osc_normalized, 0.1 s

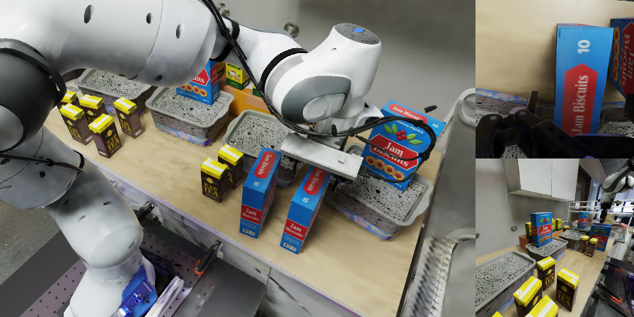R 337 -309 211, 0 0 -100, -4 100 0, 88. Camera -161 -398 790, 59 34 -73, 52 -85 2

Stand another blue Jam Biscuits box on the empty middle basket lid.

[0.000, -0.002, -0.039, 0.000, 0.000, 0.000, -1.00]
